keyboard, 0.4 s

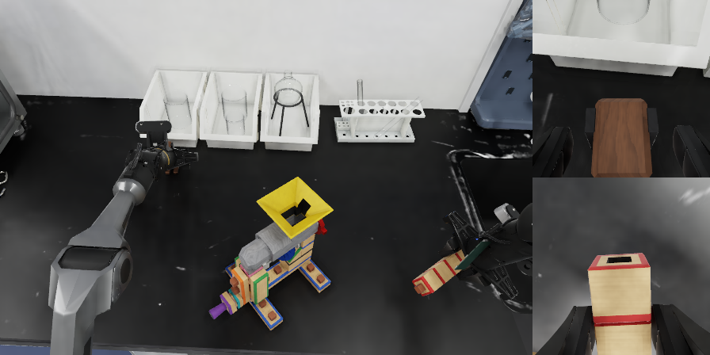R 355 654 346, -17 95 26, 52 31 -80, 31. L -247 714 677, -2 66 75, 100 0 3, 62. Camera 766, 0 76 65, 100 0 0

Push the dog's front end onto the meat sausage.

R> x31 L> x5
